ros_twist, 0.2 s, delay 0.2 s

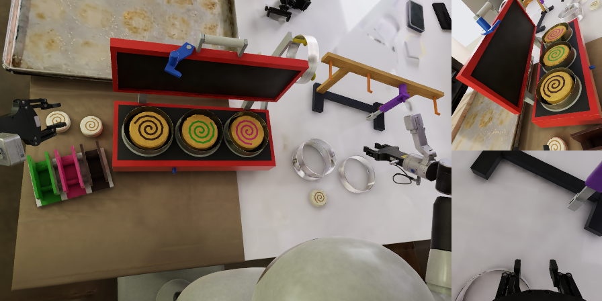R 404 -589 70, 58 7 -81, 21 -98 7, 41. L 439 339 212, 49 -74 -47, -80 -17 -57, 34. Camera 153 203 864, 29 -31 -91, -11 -95 29

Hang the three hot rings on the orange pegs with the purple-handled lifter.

right_twist: {linear: {x: 0.113, y: -0.036, z: 0.058}, angular: {x: 0.12, y: -0.33, z: -0.45}}
right_gripper: {position: 0.042}
left_twist: {linear: {x: 0.000, y: 0.000, z: 0.000}, angular: {x: 0.00, y: 0.00, z: 0.00}}
left_gripper: {position: 0.034}
